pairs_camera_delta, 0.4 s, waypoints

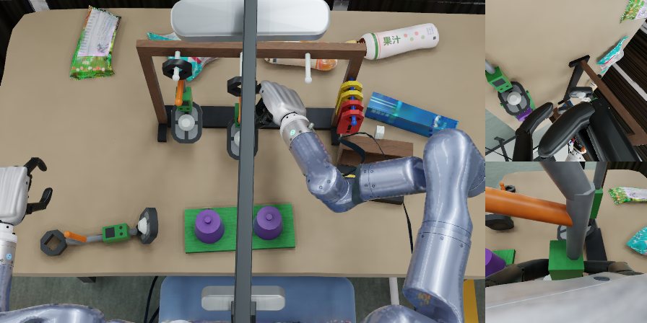R 2 -93 1215, -80 21 57, 3 -92 38, 30, tips -11 93 129, -24 112 150, -27 73 96, -43 81 86, -57 79 69. L -382 36 1174, 64 -23 73, -14 -97 -18, 34, tips 21 85 125, 44 112 144, 37 72 86, 53 78 76, 67 77 62. Camera 1278, 0 -38 -93

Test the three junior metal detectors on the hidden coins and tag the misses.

R: position x=+0 y=-29 z=+12 rotation rx=+0.1 ry=+0.0 rz=+0.2 grip=-17 thumb thumb_x=+0 thumb_y=+0 thumb_z=+0 index index_x=+0 index_y=+0 index_z=+0 middle middle_x=+0 middle_y=+0 middle_z=+0 | L: position x=+0 y=+0 z=+0 rotation rx=+0.1 ry=+0.0 rz=+0.0 grip=+5 thumb thumb_x=+0 thumb_y=+0 thumb_z=+0 index index_x=+0 index_y=-1 index_z=+0
